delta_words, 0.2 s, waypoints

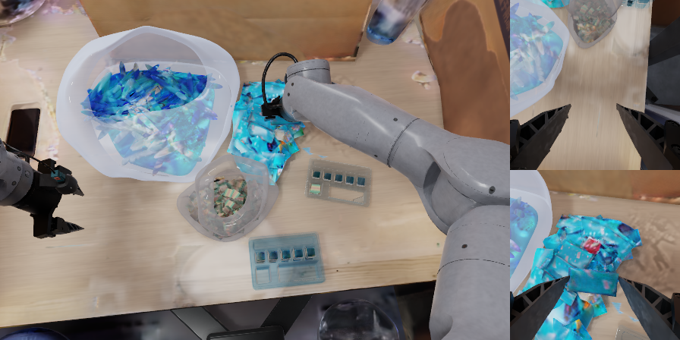R 78 764 496, -7 92 39, 99 2 14, 72. L -348 685 221, 23 97 4, 19 -1 -98, 70. Camera 848, 0 91 41, 100 0 0

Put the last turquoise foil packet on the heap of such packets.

R left 13 down 3 away 18 tipaway 1 ccw 1 close 5 L right 0 tipleft 1 open 1
